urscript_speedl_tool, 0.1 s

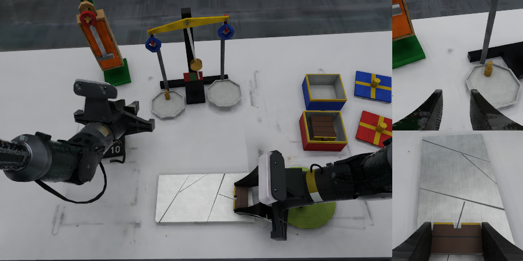R 57 540 173, -79 61 8, 11 1 99, 46. L -182 482 366, 18 49 85, 98 -1 -20, 25. Camera 569, -6 85 52, 100 7 0

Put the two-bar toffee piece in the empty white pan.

speedl(in_tool([0.054, 0.001, -0.039, 0.00, 0.00, 0.00]), a=5) # right
rq_move(161) # right
speedl(in_tool([0.044, 0.078, 0.107, -0.30, 0.03, 0.21]), a=5) # left
rq_move(187) # left
